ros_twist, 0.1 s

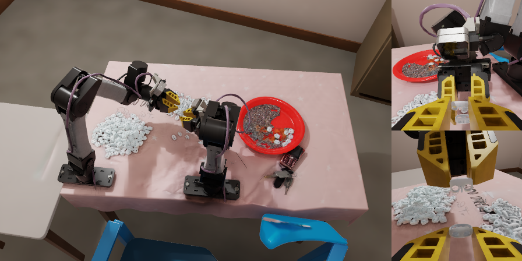R 234 -102 106, 33 94 -11, 94 -34 -6, 20. L 248 -74 156, -29 -95 -9, -96 30 0, 16. Camera -462 -222 1162, 52 6 -85, 10 -99 0

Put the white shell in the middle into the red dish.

right_twist: {linear: {x: 0.000, y: 0.000, z: 0.000}, angular: {x: 0.00, y: -0.03, z: -0.01}}
right_gripper: {position: 0.013}
left_twist: {linear: {x: 0.000, y: 0.000, z: 0.000}, angular: {x: -0.06, y: 0.02, z: -0.01}}
left_gripper: {position: 0.010}
